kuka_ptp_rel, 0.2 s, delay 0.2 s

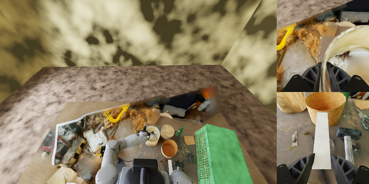R joints -153 -86 100 -102 8 -4 6, 91 -286 120, 67 -4 -74, -6 -100 0, 34. L joints 39 -76 0 -69 -93 15 48, 514 -23 199, 60 -13 -79, -22 -98 -1, 10. Camera -43 20 1444, 70 3 -71, 3 -100 -1

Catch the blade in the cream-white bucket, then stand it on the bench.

R: GRIP(0.0)
L: PTP_REL {A1 -0.39, A2 0.60, A3 -0.30, A4 -1.47, A5 -0.48, A6 0.44, A7 0.79}
L: GRIP(0.0)
